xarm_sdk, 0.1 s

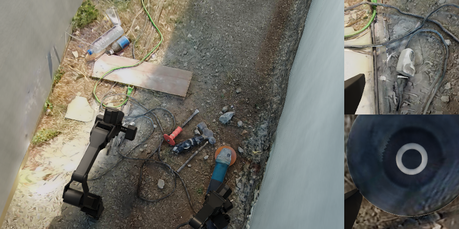R 198 -293 21, -7 -14 -99, -84 54 -2, 83. L 372 246 202, 57 4 -82, 8 -100 0, 85. Camera -123 -238 1764, 37 17 -91, 42 -91 0
right.set_servo_cartesian([198.5, -293.2, 21.5, -179.0, -9.1, -122.5])
right.set_gripper_position(823)
left.set_servo_cartesian([372.1, 246.0, 202.5, -179.9, -35.2, 4.3])
left.set_gripper_position(842)

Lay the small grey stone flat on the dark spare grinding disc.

right.set_servo_cartesian([199.3, -293.1, 27.9, -179.0, -9.1, -122.6])
right.set_gripper_position(774)
left.set_servo_cartesian([372.2, 245.8, 202.7, -179.9, -35.1, 4.2])
left.set_gripper_position(850)
